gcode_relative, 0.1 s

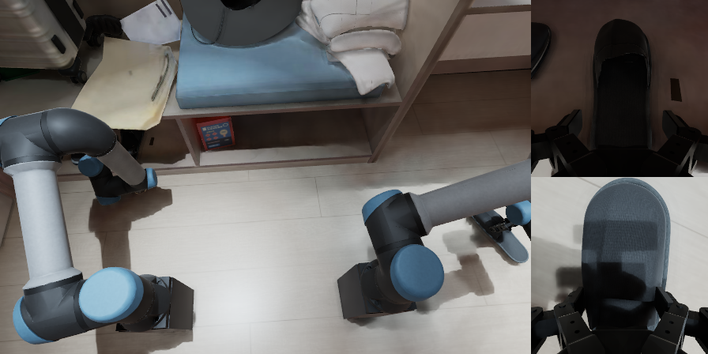R 225 -951 -3, 8 4 -100, 40 -92 -1, 70. L 656 581 66, 71 0 -71, 0 -100 0, 85. Camera -108 -2 1175, 46 -2 -89, -6 -100 -1

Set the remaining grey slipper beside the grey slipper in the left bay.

T1 G91 G1 X-0.3 Y0.1 Z6.2 A0.0 B0.0 C0.0 S30.0
T2 G91 G1 X0.0 Y0.0 Z0.0 A0.0 B0.0 C0.0 S85.0
